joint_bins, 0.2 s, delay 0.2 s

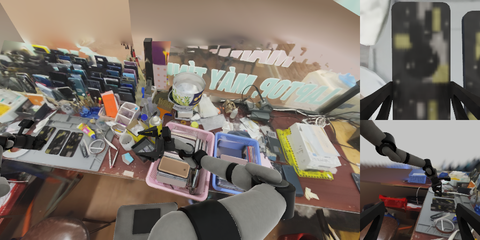R joints -45 60 -83 -99 65 -50 -55, 342 -38 282, -1 99 17, 100 1 0, 84. L joints -27 36 7 -40 -7 27 -49, 480 549 27, 43 -6 -90, -18 -98 -1, 66. Camera 96 -135 814, 55 -10 -83, -6 -99 8

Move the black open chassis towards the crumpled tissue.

128 128 128 128 128 128 128 241 128 129 126 128 132 128 128 230
